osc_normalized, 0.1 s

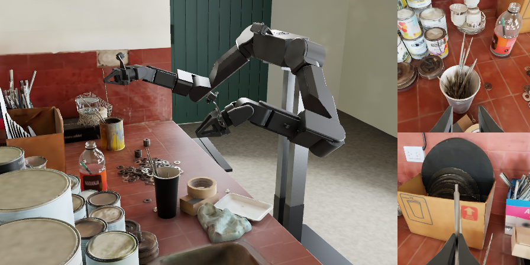R 795 -315 326, 95 29 -10, 29 -96 -3, 3. L 625 368 285, 86 -21 -46, -23 -97 -1, 23. Base. Camera 1147 1648 792, -35 -87 -34, -93 38 0

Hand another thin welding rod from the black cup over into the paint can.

[0.001, -0.024, 0.024, -0.002, -0.009, -0.009, 1.00, 0.000, 0.012, -0.007, 0.000, 0.005, 0.007, 0.52, 0.000, 0.000, 0.000]
